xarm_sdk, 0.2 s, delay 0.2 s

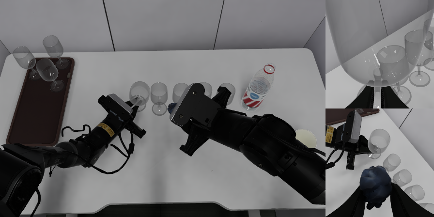R 265 -44 341, 56 47 -68, 79 -56 26, 27. L 400 82 143, 80 -53 -29, -60 -76 -27, 7. Camera -4 1 866, 47 0 -88, 0 -100 0
right.set_servo_cartesian([264.7, -43.5, 340.6, 158.8, -43.3, 69.7])
right.set_gripper_position(225)
left.set_servo_cartesian([400.5, 81.8, 142.6, -137.1, -67.1, -78.7])
left.set_gripper_position(59)

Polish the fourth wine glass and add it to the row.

right.set_servo_cartesian([262.0, -60.3, 326.9, 160.2, -39.5, 67.8])
right.set_gripper_position(0)
left.set_servo_cartesian([438.9, 109.6, 66.8, -180.0, -66.2, -25.9])
left.set_gripper_position(0)
